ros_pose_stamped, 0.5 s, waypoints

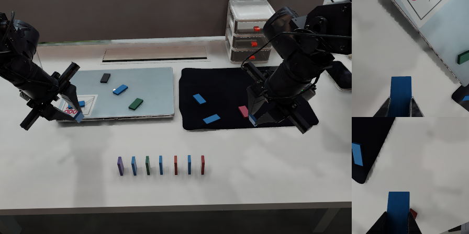R 324 -146 118, 24 26 -94, -80 -49 -34, 19. L 392 253 98, 22 -36 -91, 69 -60 40, 19. Camera -100 35 520, 74 -2 -68, -5 -100 -3
right_pose: {position: {x: 0.3237, y: -0.1461, z: 0.1185}, orientation: {x: -0.862, y: 0.474, z: -0.042, w: 0.175}}
right_gripper: {position: 0.0195}
left_pose: {position: {x: 0.3919, y: 0.2526, z: 0.0978}, orientation: {x: 0.893, y: 0.396, z: 0.027, w: 0.212}}
left_gripper: {position: 0.0194}

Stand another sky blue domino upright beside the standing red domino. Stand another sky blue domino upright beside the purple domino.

right_pose: {position: {x: 0.2894, y: -0.1005, z: 0.0795}, orientation: {x: -0.742, y: 0.625, z: 0.130, w: 0.204}}
right_gripper: {position: 0.0000}
left_pose: {position: {x: 0.3178, y: 0.2186, z: 0.0773}, orientation: {x: 0.772, y: 0.580, z: -0.146, w: 0.217}}
left_gripper: {position: 0.0000}
